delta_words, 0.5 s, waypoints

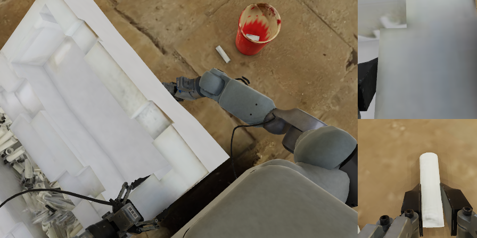R -91 1316 370, -71 71 1, 2 0 100, 19. L -42 838 12, 71 40 58, 62 2 -78, 82. Camera 1331, 0 98 22, 100 0 0

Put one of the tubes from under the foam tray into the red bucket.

R right 29 up 42 away 14 tipaway 0 close 19 L right 0 tipaway 0 close 11
